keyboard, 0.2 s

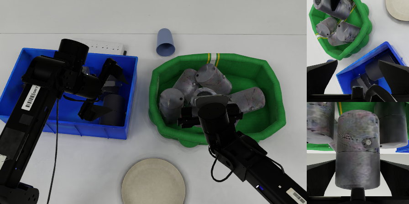R 138 701 397, -7 51 86, -100 0 -8, 76. L -105 660 403, 58 79 22, -53 57 -63, 87. Camera 862, -1 86 50, 100 1 0

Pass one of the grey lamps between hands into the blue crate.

R> a3 r20 s2 i6 q5 j2 x41 L> d10 r9 s4 k4 q4 l2
